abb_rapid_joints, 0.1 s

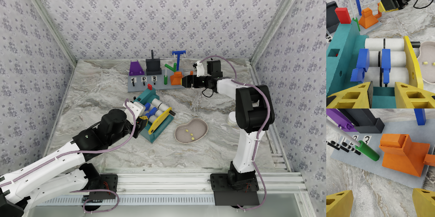R joints 9 117 76 -2 -36 8, 497 -126 100, 49 67 -56, 45 -74 -49, 61. L joints -51 51 36 -15 -10 -6, 227 88 208, 69 -53 -50, -61 -79 0, 22. Camera -112 -3 855, 50 1 -86, 0 -100 -1
T_ROB_R: MoveAbsJ [9.4,117.4,76.2,-2.1,-35.7,7.6], vmax, fine, tool0;
T_ROB_R: g_MoveTo 61.3;
T_ROB_L: MoveAbsJ [-50.5,51.0,35.9,-15.1,-9.8,-5.6], vmax, fine, tool0;
T_ROB_L: g_MoveTo 21.9;

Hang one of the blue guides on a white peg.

T_ROB_R: g_MoveTo 60.0;
T_ROB_L: MoveAbsJ [-50.0,53.8,34.7,-10.5,-8.2,-4.2], vmax, fine, tool0;
T_ROB_L: g_MoveTo 22.2;
